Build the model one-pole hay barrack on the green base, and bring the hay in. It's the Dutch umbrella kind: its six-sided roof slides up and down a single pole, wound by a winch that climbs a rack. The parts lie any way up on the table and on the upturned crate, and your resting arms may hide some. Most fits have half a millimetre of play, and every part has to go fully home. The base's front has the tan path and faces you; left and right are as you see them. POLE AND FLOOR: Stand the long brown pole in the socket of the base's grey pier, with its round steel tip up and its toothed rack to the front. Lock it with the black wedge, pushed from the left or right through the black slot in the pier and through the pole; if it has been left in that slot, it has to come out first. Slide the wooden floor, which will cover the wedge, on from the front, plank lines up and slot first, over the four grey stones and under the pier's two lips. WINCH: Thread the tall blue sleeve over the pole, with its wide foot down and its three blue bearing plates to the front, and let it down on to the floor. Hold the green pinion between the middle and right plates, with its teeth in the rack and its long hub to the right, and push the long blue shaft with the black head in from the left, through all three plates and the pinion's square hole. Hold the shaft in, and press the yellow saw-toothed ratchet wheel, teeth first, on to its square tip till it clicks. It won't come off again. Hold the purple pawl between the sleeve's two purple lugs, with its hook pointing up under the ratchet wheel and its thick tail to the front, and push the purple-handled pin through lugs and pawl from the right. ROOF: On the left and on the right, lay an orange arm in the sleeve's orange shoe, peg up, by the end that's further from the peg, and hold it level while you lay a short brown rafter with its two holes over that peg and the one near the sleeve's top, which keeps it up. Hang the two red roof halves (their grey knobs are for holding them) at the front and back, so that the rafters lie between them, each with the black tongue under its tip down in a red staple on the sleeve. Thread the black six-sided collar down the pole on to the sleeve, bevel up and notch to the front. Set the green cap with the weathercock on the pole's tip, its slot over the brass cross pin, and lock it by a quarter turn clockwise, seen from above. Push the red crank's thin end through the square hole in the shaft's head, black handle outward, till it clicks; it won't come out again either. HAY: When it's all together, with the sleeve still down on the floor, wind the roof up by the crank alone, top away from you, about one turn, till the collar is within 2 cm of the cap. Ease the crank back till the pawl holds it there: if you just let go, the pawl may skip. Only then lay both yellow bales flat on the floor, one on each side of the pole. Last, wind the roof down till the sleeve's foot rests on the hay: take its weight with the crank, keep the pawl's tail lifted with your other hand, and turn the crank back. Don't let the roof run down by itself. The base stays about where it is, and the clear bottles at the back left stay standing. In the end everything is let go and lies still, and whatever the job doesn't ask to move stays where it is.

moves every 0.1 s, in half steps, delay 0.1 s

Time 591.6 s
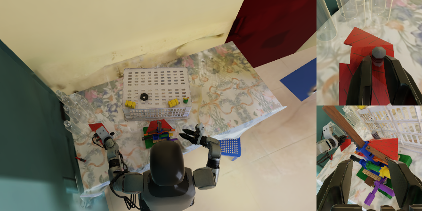C564 R531746328413522544548559565040e564741268 L411772340445539574581503558015e449740262

L587450483519570519490e479478420
L615452475517576514490e479468420
L637454463514582509490e480460423
L654458449512586502490e483454428
L663460433509584497490e485450435
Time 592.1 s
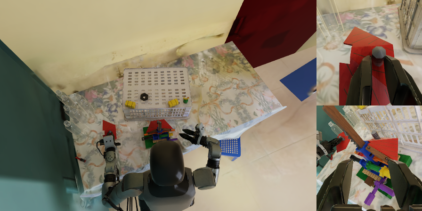C564 R531746328413522544548559565040e564741268 L435764331493528596600507505015e444733245

L663460421507580492490e488448444
L654460414506574487490e490448451
L635460414503566484490e493452462
L610462423503554484490e494458471
L583468436500540485490e496468478
